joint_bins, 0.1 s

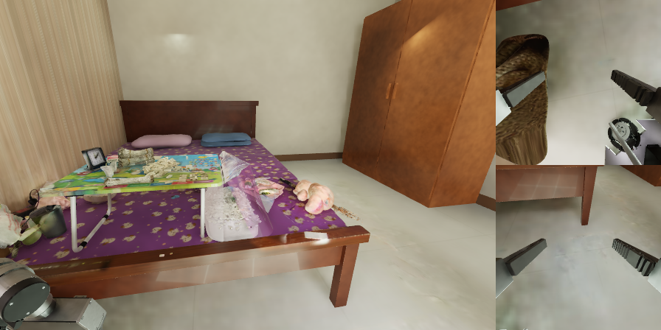R joints 66 -69 -69 -139 29 64 1, 405 -390 -262, 81 2 -59, 4 -100 1, 92. L joints -109 -84 108 -134 -8 132 -24, 480 395 -268, 32 -1 -95, 1 -100 1, 92. Torso joints 89. Base. Head 0 19. Camera 125 -2 302, 95 1 -32, 2 -100 1

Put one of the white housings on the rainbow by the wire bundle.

128 128 128 128 128 128 128 255 128 128 128 128 128 128 128 255 128 130 127 126 128 128
